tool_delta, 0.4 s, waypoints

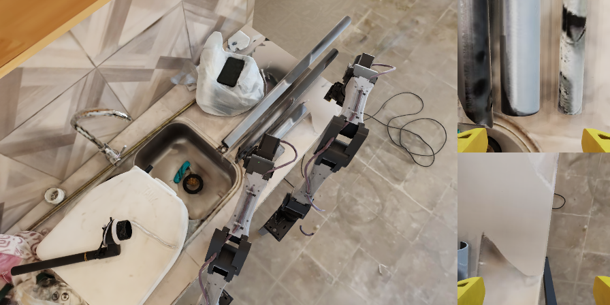R 421 923 535, 14 97 19, 82 -1 -57, 66. L 111 964 316, 8 92 38, 73 21 -66, 57. Camera 1071, 0 94 34, 100 0 0

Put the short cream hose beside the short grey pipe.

R500500500500500500501 L514495457498510501503
